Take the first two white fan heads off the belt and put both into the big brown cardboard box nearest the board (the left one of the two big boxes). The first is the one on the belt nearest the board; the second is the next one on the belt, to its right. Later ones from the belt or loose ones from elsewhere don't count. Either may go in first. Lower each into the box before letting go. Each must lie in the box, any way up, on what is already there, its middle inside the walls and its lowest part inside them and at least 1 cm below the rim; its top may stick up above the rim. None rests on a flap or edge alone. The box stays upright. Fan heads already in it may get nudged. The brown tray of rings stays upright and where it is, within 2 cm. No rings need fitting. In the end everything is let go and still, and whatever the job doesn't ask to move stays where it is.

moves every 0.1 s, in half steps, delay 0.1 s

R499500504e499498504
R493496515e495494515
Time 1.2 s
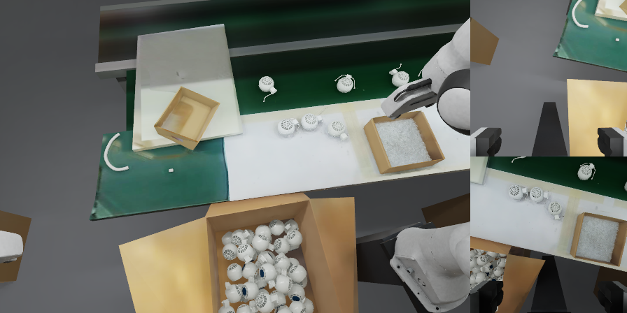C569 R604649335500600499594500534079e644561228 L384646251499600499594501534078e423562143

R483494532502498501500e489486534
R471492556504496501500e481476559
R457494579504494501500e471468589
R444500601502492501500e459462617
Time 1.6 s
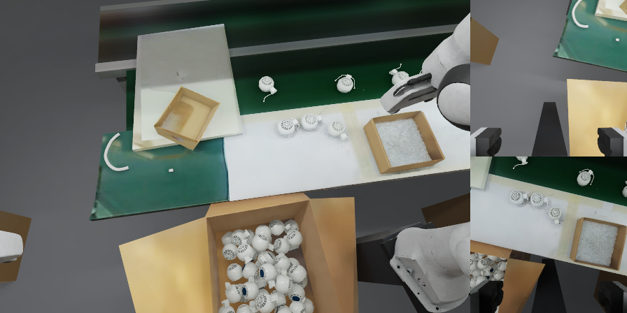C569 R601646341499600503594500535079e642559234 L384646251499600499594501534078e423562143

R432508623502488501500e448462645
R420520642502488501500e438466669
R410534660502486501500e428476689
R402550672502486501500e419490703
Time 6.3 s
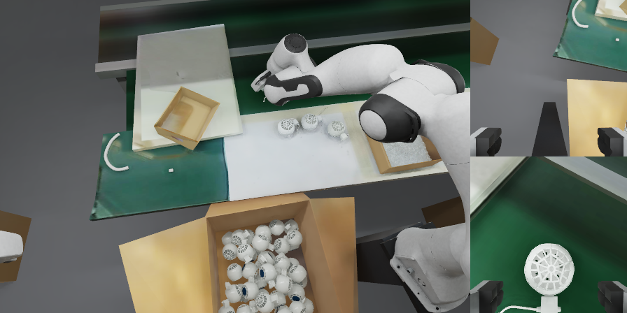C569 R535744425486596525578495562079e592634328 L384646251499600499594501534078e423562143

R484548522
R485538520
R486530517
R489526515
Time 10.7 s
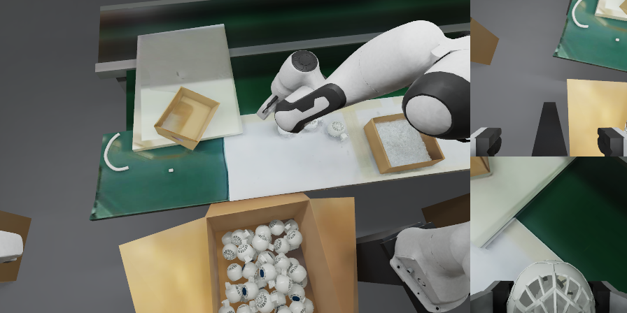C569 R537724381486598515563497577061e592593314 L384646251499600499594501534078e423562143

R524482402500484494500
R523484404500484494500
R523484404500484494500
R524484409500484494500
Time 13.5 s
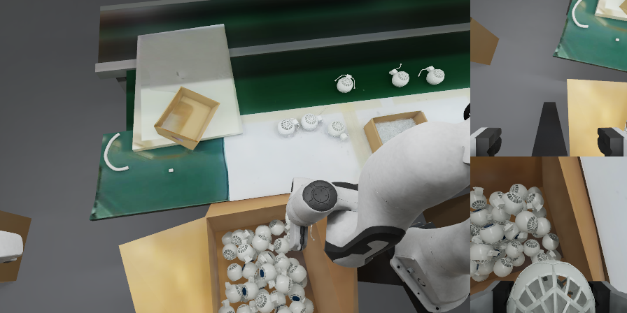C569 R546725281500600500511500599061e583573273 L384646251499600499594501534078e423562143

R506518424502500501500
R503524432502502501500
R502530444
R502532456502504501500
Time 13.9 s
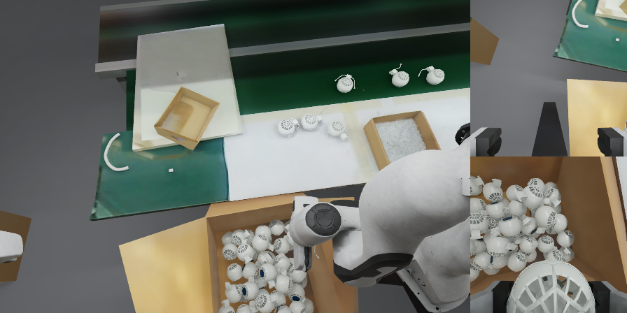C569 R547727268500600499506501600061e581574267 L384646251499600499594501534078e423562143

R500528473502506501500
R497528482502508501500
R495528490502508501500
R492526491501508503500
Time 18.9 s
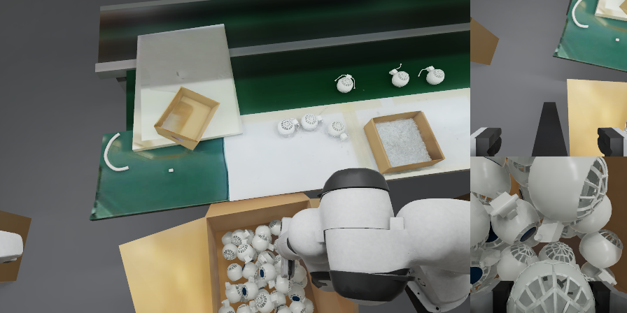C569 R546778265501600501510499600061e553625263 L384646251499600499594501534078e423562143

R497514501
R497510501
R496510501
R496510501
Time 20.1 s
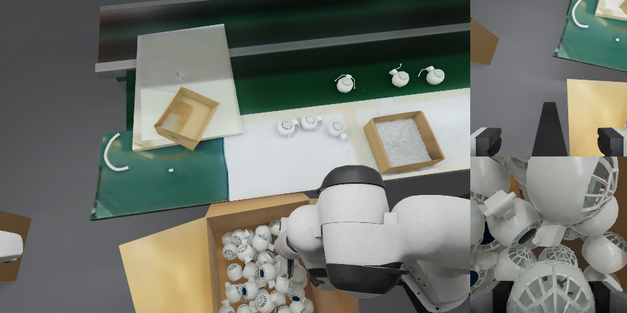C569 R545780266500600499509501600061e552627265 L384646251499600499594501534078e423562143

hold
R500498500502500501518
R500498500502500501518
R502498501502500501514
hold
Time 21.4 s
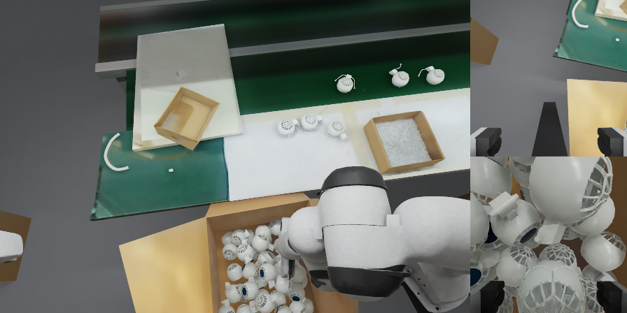C569 R545773266498600500509500600077e554619264 L384646251499600499594501534078e423562143

R505330510
R514324515
R526326530498500493500
R534330543499500491500
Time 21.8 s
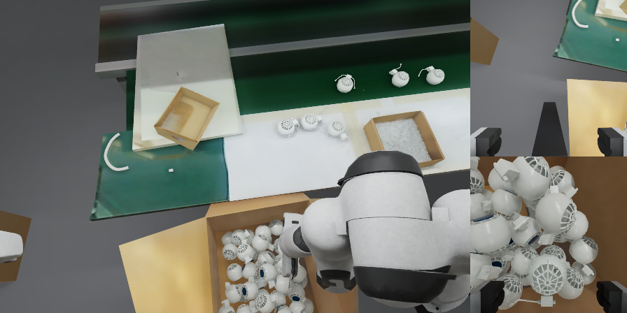C569 R544755267497600501509499600077e560603265 L384646251499600499594501534078e423562143

R545342563496506492500
R550352578496510492500
R560370593496518494500
R564386605496524494500
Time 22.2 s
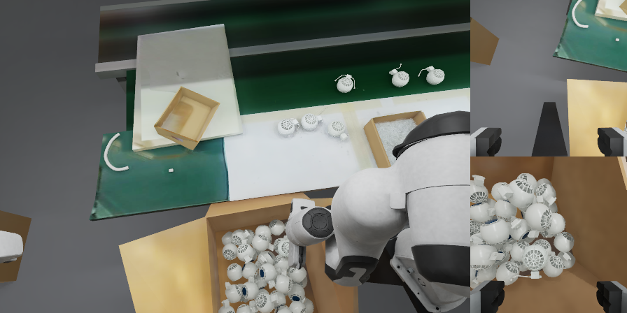C569 R548736277498600501515499599077e572584270 L384646251499600499594501534078e423562143

R563412603497526495500
R561432598497524495500
R554450585497522495500
R552464580497522495500
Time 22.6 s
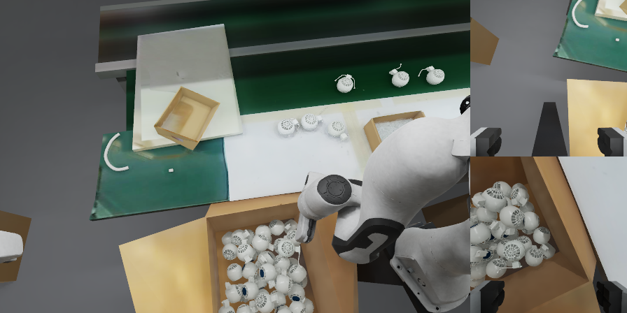C569 R556725294498600501531499595077e586573280 L384646251499600499594501534078e423562143

R549472581497524497500
R548478583497524497500
R548484585495524496500
R547486587495526496500
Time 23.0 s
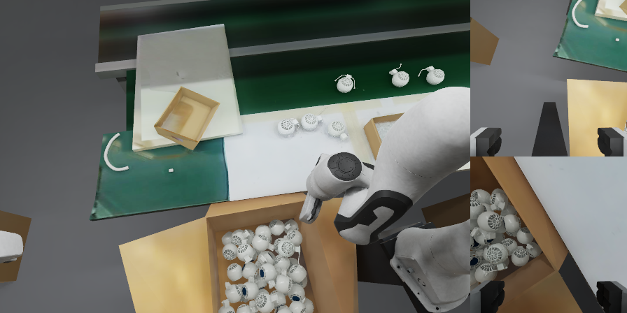C569 R562723305498600502543499590077e592571285 L384646251499600499594501534078e423562143

R542488583495524496500
R539490586495526496500
R536490588497526497500
R535492587497528497500
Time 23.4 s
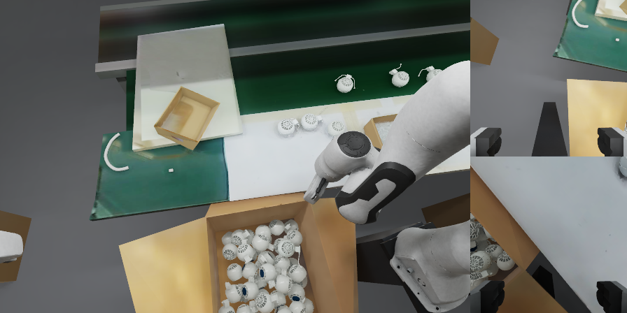C569 R569723318499600502556499583077e597571292 L384646251499600499594501534078e423562143

R535494587495528496500
R536496590495530496500
R536498588494532498500
R536500590494534498500
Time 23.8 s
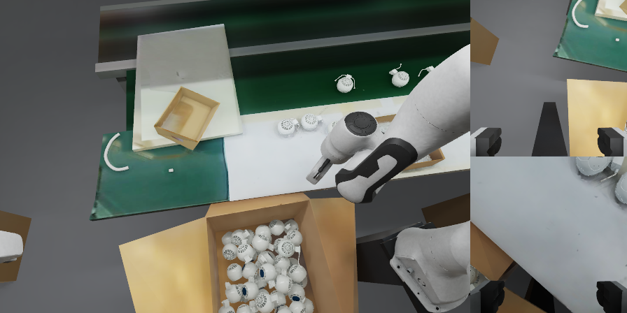C569 R574722331499600502568499573077e602571297 L384646251499600499594501534078e423562143

R536502590494534498500
R535504587494534498500
R532506588494534498500
R534508589492534498500
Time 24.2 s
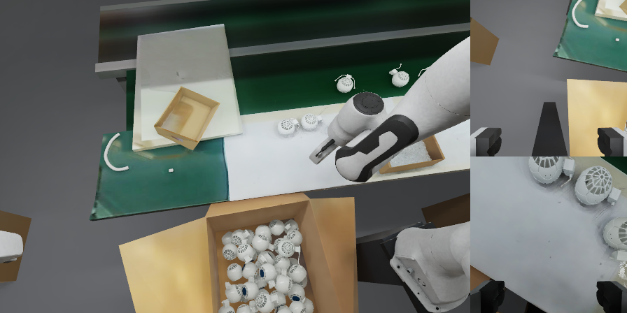C569 R580721344499600503579499561077e607572301 L384646251499600499594501534078e423562143

R532508588492534498500
R533508591494536500500
R535508593494536500500
R535510592494536500500
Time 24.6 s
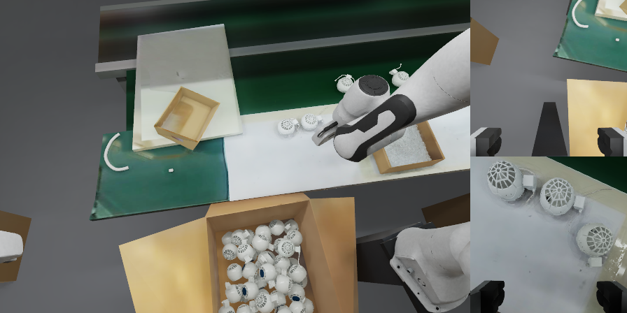C569 R586721357499600503588499548077e610574306 L384646251499600499594501534078e423562143

R537510594494536498500
R536510596494536498500
R537508594492536498500
R538508597492536499500
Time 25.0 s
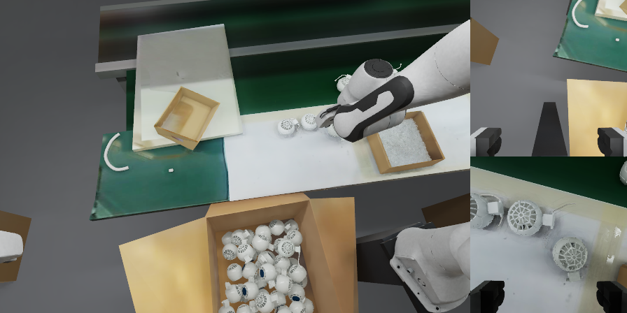C569 R592721371499600503595500531077e612577311 L384646251499600499594501534078e423562143

R542510598494534500500
R542510598494534500500
R542512598494532498500
R542514598494532498500
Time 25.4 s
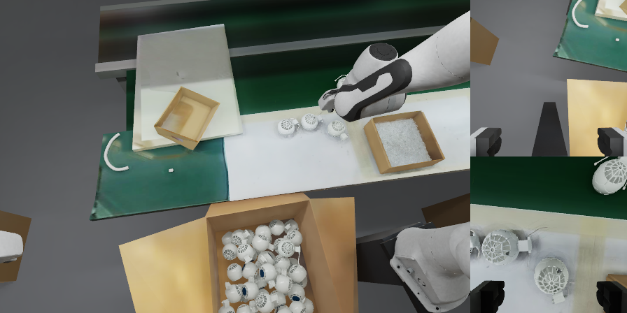C569 R597721383499600503598500519077e613580315 L384646251499600499594501534078e423562143

R540514597494530498500
R542518598494530500500
R543520600494530500500
R544520598494528500500
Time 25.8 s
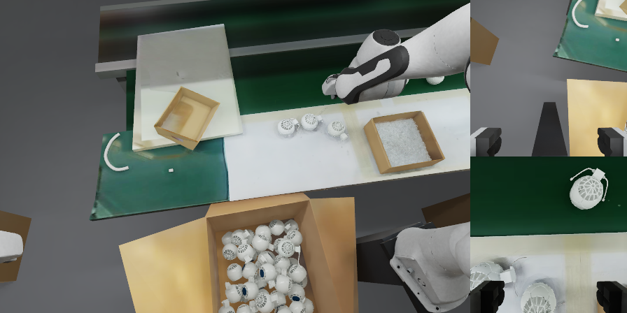C569 R603722397499600503600500504077e615586320 L384646251499600499594501534078e423562143

R545524601494526500500
R545528601494524500500
R543530600494522500500
R542534596494516500500
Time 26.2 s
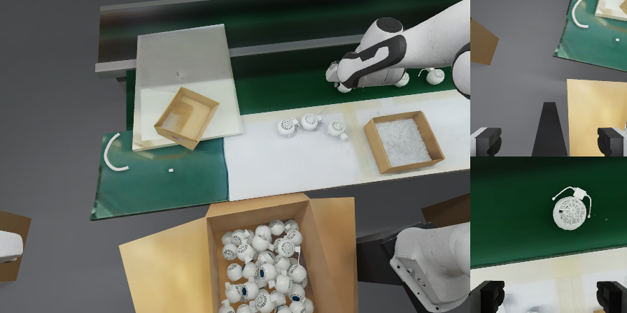C569 R607725408499600502600501496077e616593325 L384646251499600499594501534078e423562143

R538536588494512500500
R536536577494508498500
R531532567494506498500
R527524553494504498500
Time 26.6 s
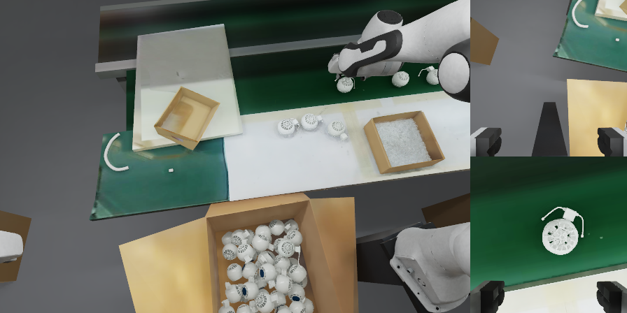C569 R611729418500600502600500493077e618600330 L384646251499600499594501534078e423562143

R523520545496504501500
R524516537
R523514533496504501500
R522514528494502500500
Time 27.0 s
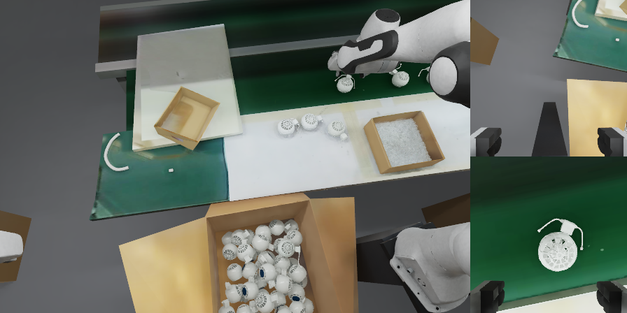C569 R613732423500600502600500492077e618606332 L384646251499600499594501534078e423562143

R520512528494502500500
R521512526
R521510526
R520508521
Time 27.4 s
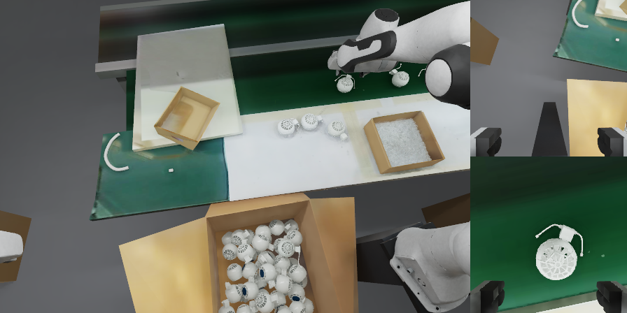C569 R613734425500600502600500491077e619609334 L384646251499600499594501534078e423562143

R520504517
R517500512
R518498510
R516496508
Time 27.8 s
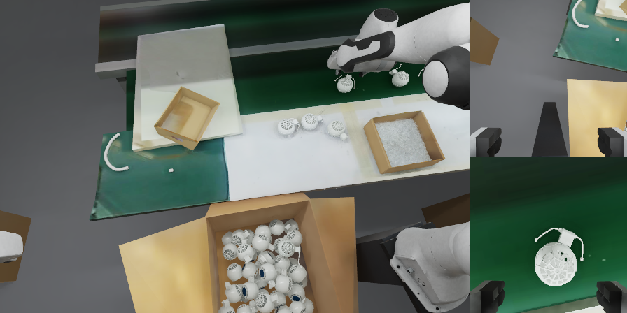C569 R614735426500600501600500491077e619610334 L384646251499600499594501534078e423562143

R516496509
R511498506
R505500504
hold
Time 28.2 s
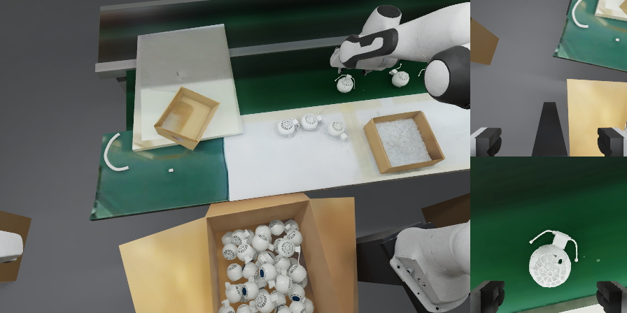C569 R616734427499600500600500490077e620611335 L384646251499600499594501534078e423562143

R496502499
R497502497
hold
hold
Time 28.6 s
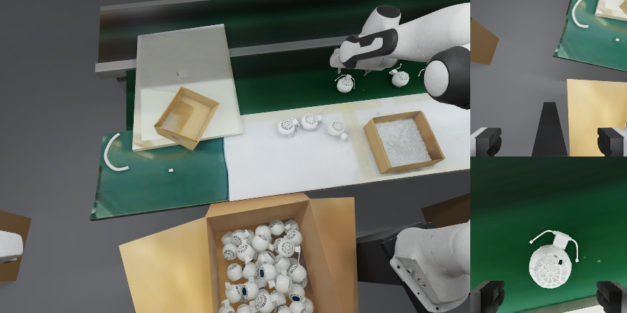C569 R616735427500600499600500491077e620611335 L384646251499600499594501534078e423562143

hold
hold
R500528500
R502554501
R501562503
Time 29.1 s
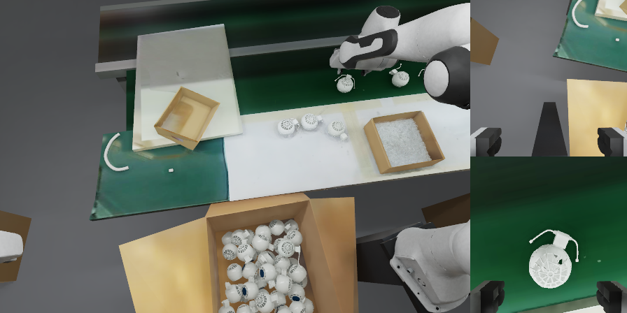C569 R616736426500600499600500491077e620613335 L384646251499600499594501534078e423562143

R500570506
R501566511
R499556515
R499548515506502500500
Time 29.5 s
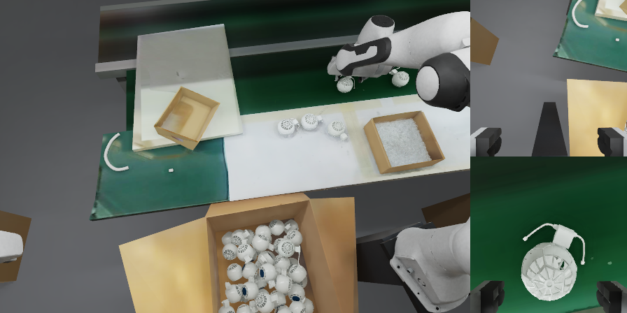C569 R616746425500600497600500491077e620619337 L384646251499600499594501534078e423562143

R497536516506502500500
R498530514506502500500
R498524514506502500500
R498524514506502502500
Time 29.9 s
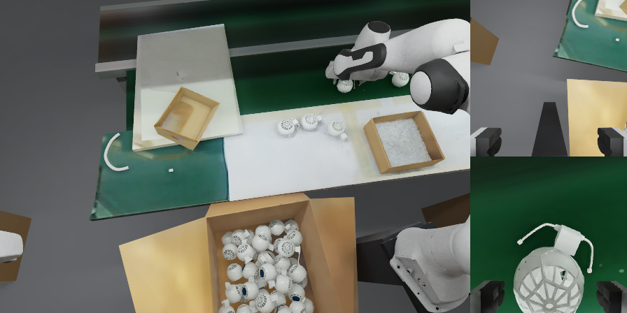C569 R616751426500600497600499492077e620623338 L384646251499600499594501534078e423562143

R498524512506502502500
R498524512506502502500
R498520512506502500500
R498514512506502500500
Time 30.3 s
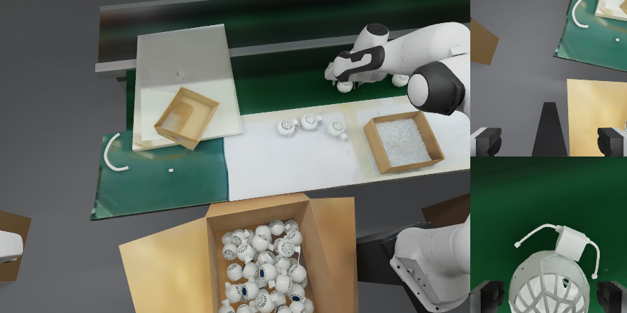C569 R616753426500600497600500491077e621626338 L384646251499600499594501534078e423562143

R499510510
R499506510
R497504510
R497502510
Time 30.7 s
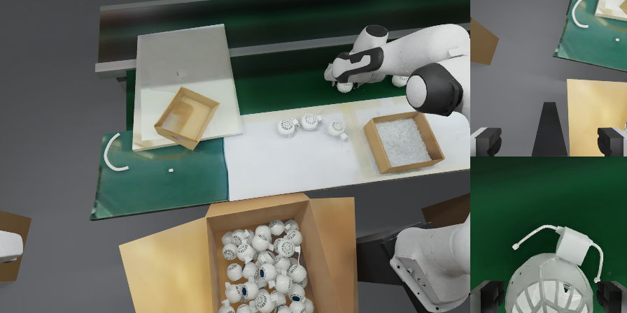C569 R616754427500600498600500492077e621627338 L384646251499600499594501534078e423562143

R498504508
R499504504
hold
hold
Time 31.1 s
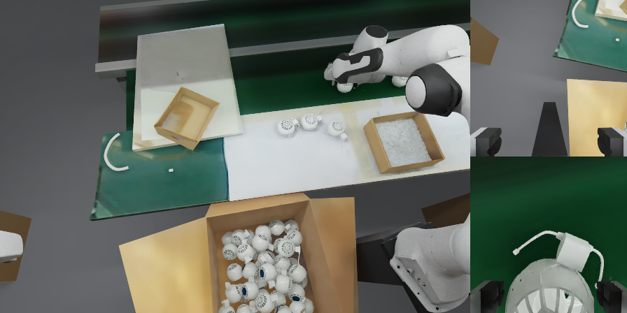C569 R616755427500600500600500491077e621627338 L384646251499600499594501534078e423562143

hold
hold
hold
R498498499500500500494
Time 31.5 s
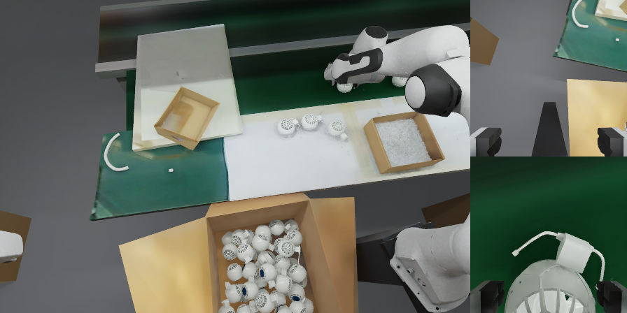C569 R616755427500600500600500491077e621628338 L384646251499600499594501534078e423562143

R498498499500500500494
R498498499500500500489
R499498497500500500489
R499498497500500500489
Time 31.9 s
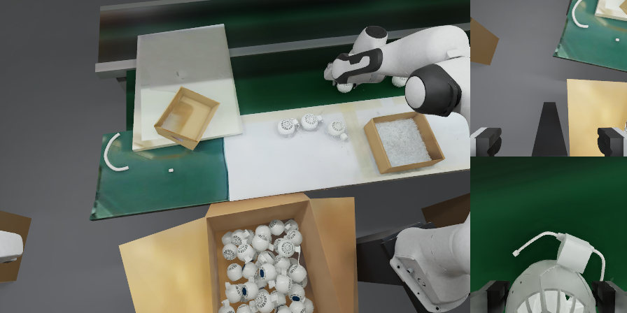C569 R616755427500600500600500491060e620628338 L384646251499600499594501534078e423562143

R499498497500500500489
R501498498500500500494
R501498498500500500494
R499462496500500500494
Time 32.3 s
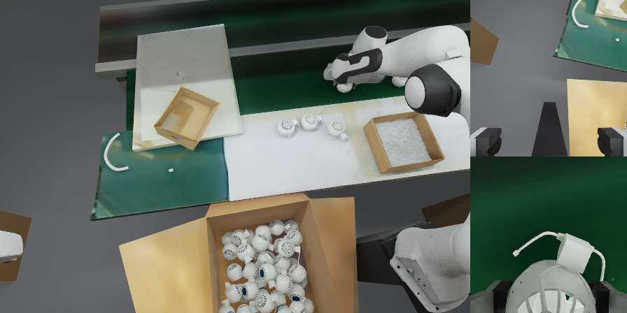C569 R616755427500600500600500491060e620627338 L384646251499600499594501534078e423562143

R499426491500500500504
R490388473
R481360454
R469356420496494499500
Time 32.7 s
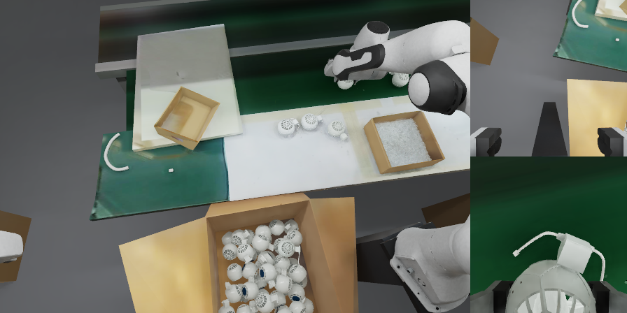C569 R613743428499600502600501491060e619617336 L384646251499600499594501534078e423562143

R461364395494488498500
R460394379494484498500
R463420374494482498500
R470440379497480497500
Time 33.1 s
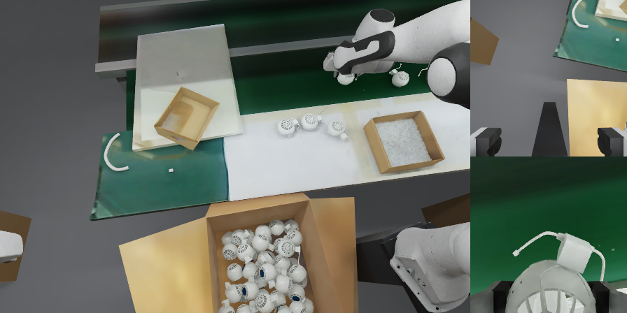C569 R606730418499600501600501495060e616603331 L384646251499600499594501534078e423562143

R471454383497478497500
R470462387499476497500
R468464391499474497500
R466468392499474497500
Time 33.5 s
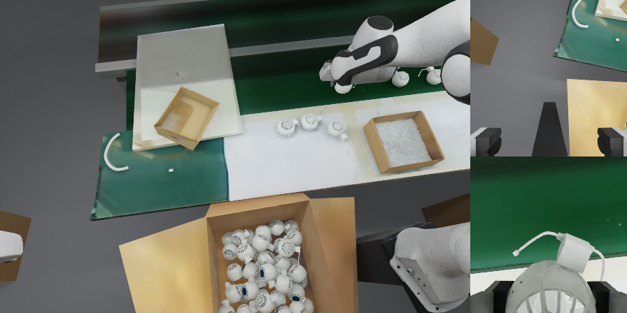C569 R599725403499600500600501504060e613592324 L384646251499600499594501534078e423562143

R464472391499472497500
R465476394501472498500
R465478394501470498500
R465482394501470498500
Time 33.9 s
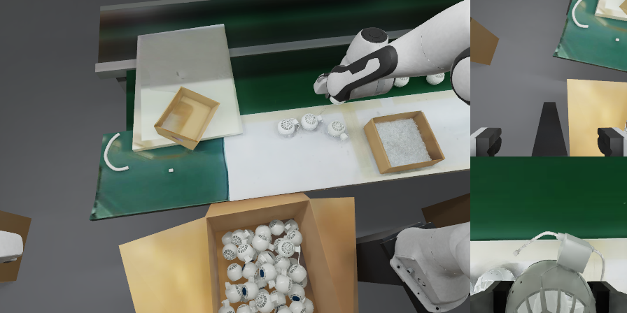C569 R592724391499600500599501513060e611586319 L384646251499600499594501534078e423562143

R465482396498470499500
R464482398498470499500
R464482398501470498500
R465482400501470498500
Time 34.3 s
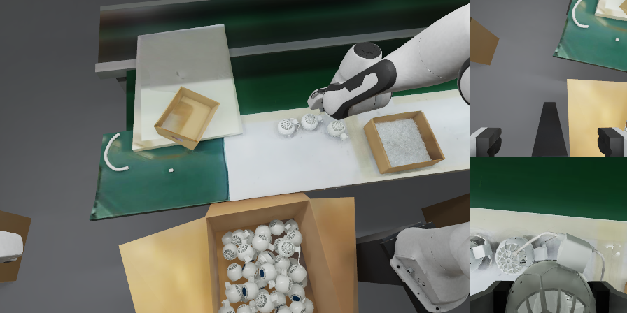C569 R585724378499600500597501524060e608582314 L384646251499600499594501534078e423562143

R463482400501468498500
R462484399500468500500
R465484402500468500500
R465484402501468498500
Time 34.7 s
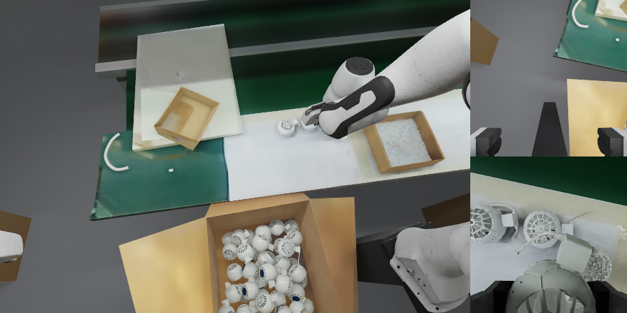C569 R577724364499600500593501537060e605579309 L384646251499600499594501534078e423562143

R465484402501466498500
R464484404501468498500
R465484402500468500500
R465484402500468500500
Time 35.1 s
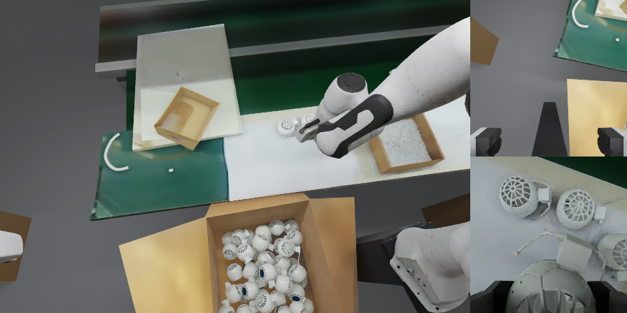C569 R570724351499600500587501549060e602577304 L384646251499600499594501534078e423562143

R466484405500468500500
R464486404501468498500
R464486404501468498500
R463486406501470498500
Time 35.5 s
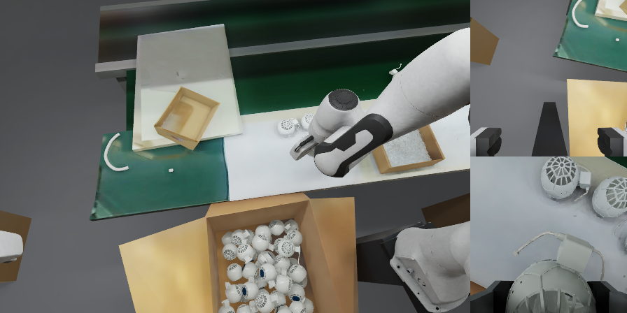C569 R564724340500600499580501560060e599575300 L384646251499600499594501534078e423562143

R463486406500470500500
R463486406500472500500
R465486408500472500500
R463488406503472499500
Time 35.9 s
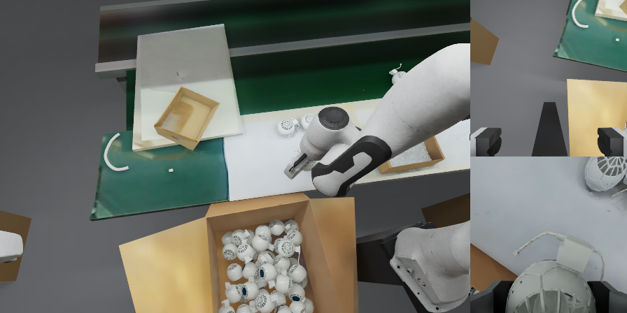C569 R556723326500600499571501571060e594574294 L384646251499600499594501534078e423562143

R463488406503472499500
R463488408503472499500
R466488411501472498500
R467488414501472498500
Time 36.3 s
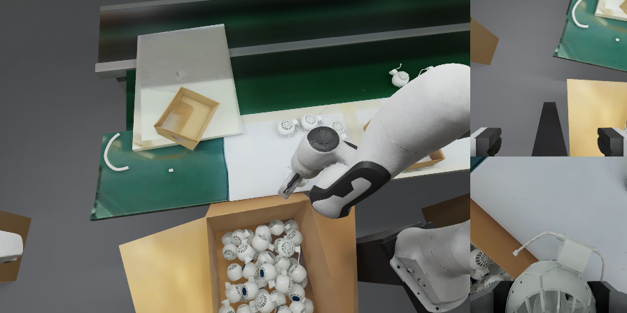C569 R548723312500600499561501580060e590574288 L384646251499600499594501534078e423562143

R469488416501474498500
R467488414500474500500
R466490411500474500500
R465490413500474500500
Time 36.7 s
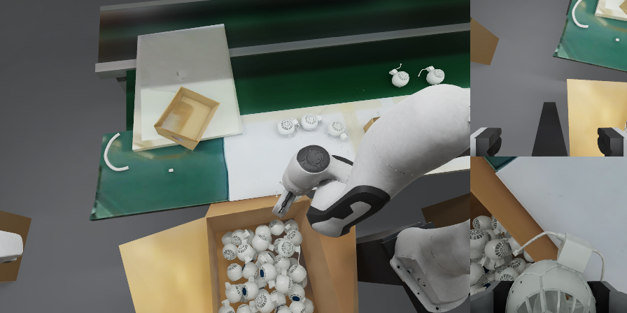C569 R543723301500600499552501585060e587573282 L384646251499600499594501534078e423562143

R464490412503474499500
R462490412503474499500
R460490415503474499500
R460492417501476498500
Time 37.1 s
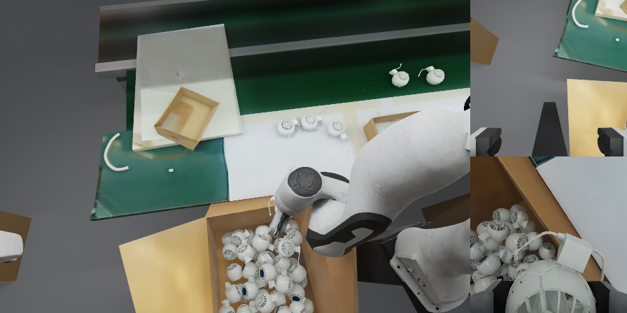C569 R536723288499600499541501591060e584573276 L384646251499600499594501534078e423562143

R458494421501476498500
R460496424501476496500
R459498419502476494500
R458502417500478494500
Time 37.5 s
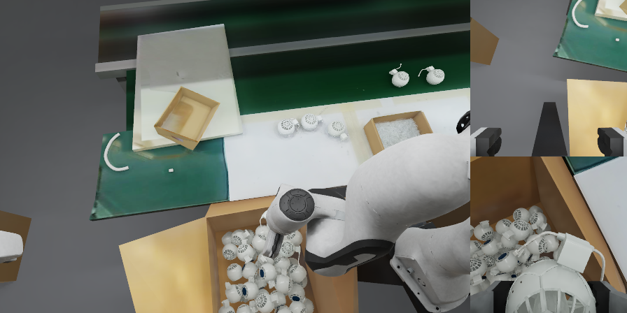C569 R528721274497600500530501595060e582574269 L384646251499600499594501534078e423562143

R458504417500478494500
R455512418500478494500
R455516418502480494500
R457520421502480492500
